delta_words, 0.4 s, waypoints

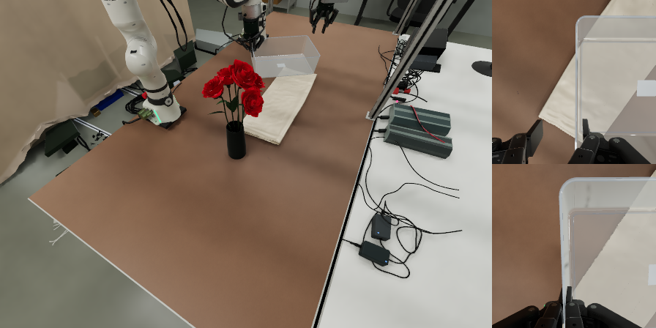R 25 545 1116, 6 100 0, 99 -6 12, 3. L 366 462 1174, -5 100 -3, -99 -6 -13, 50. Camera 779, -2 81 58, 100 2 0

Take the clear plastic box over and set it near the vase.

R left 38 up 112 near 68 tipright 1 close 3 L right 48 up 51 away 41 tipaway 1 tipleft 1 open 1
